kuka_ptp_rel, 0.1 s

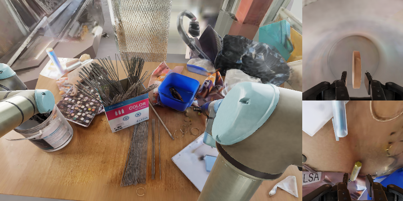R joints 74 -65 128 -187 -80 -12, 612 -292 46, 57 3 -82, -1 100 3, 34. L joints 98 -89 120 -121 -90 8, 418 496 133, -1 1 -100, 0 100 1, 35. Camera 54 -40 789, 63 5 -77, 7 -100 0

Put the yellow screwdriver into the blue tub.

R: PTP_REL {A1 0.09, A2 0.80, A3 -0.28, A4 -0.52, A5 -0.05, A6 0.08}
R: GRIP(33.8)
L: PTP_REL {A1 0.00, A2 -1.39, A3 -2.78, A4 4.21, A5 0.00, A6 0.01}
L: GRIP(35.8)
